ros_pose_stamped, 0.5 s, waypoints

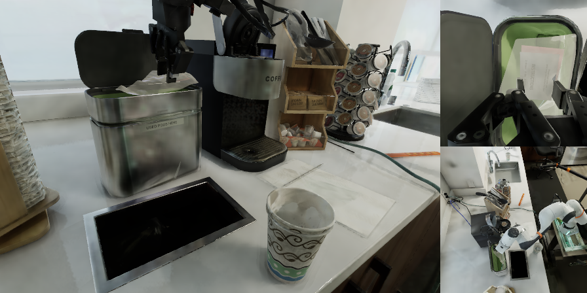R 774 284 245, 36 -1 -93, -93 -11 -36, 39. Camera 277 486 319, 74 -53 -41, -57 -82 5
pose: {position: {x: 0.7745, y: 0.2842, z: 0.2450}, orientation: {x: -0.731, y: 0.658, z: -0.139, w: 0.121}}
gripper: {position: 0.0391}

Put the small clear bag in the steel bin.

pose: {position: {x: 0.7868, y: 0.2879, z: 0.2210}, orientation: {x: -0.730, y: 0.655, z: -0.154, w: 0.119}}
gripper: {position: 0.0004}
